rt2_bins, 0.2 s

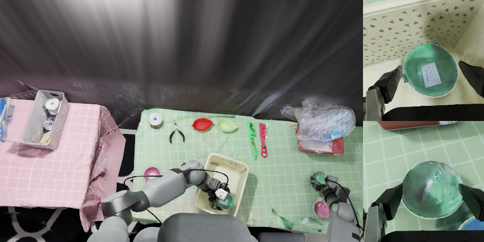R 371 -631 29, 60 -10 -80, -18 -98 -1, 82. L 238 -168 32, -28 -55 -79, -89 46 0, 84. Camera 73 36 1485, 37 2 -93, 5 -100 0

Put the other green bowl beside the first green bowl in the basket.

0 128 129 146 127 127 130 102 128 128 128 128 128 128 44
